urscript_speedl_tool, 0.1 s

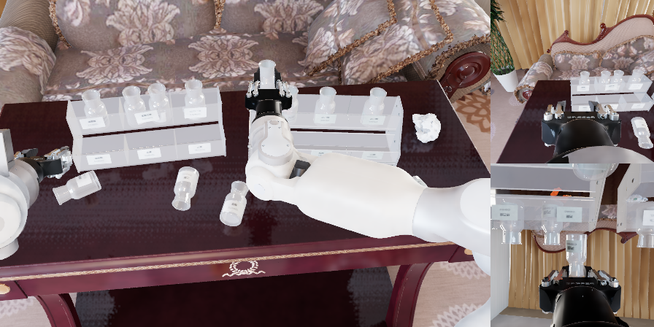R 54 635 805, 0 6 100, -100 2 0, 31. L -343 638 576, -9 53 84, 99 0 11, 54. Camera 838, 1 76 65, 100 -1 0

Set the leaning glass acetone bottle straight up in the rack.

speedl(in_tool([-0.009, -0.003, 0.003, -0.01, -0.14, 0.02]), a=5) # right
rq_move(255) # right
speedl(in_tool([0.000, 0.000, 0.000, 0.00, 0.00, 0.00]), a=5) # left
rq_move(121) # left
